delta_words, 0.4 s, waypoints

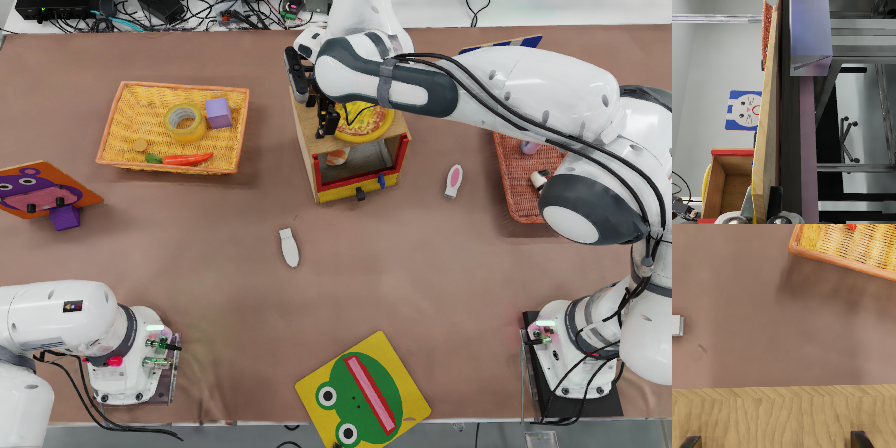R -57 796 561, -30 95 -8, -28 0 96, 84. L -9 1031 -158, 49 0 87, 1 100 0, 5. Camera 1034, -1 94 35, 100 1 0

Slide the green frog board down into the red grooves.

R right 1 up 5 away 1 tipaway 0 open 1 L right 2 up 43 tipaway 0 close 5
